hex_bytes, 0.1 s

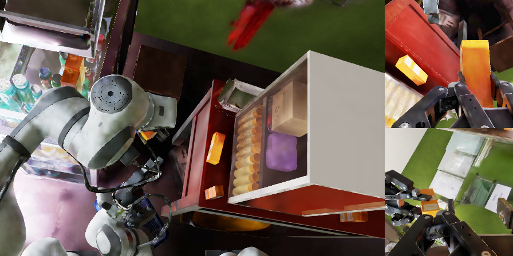R 150 931 213, 47 -61 64, 53 77 34, 57. L 121 806 289, 35 92 20, -68 10 73, 31. Camera 1751, 26 91 32, 96 -27 0

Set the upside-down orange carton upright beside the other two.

8008008008008008005CB7F384D75B7E075F7AAFEC
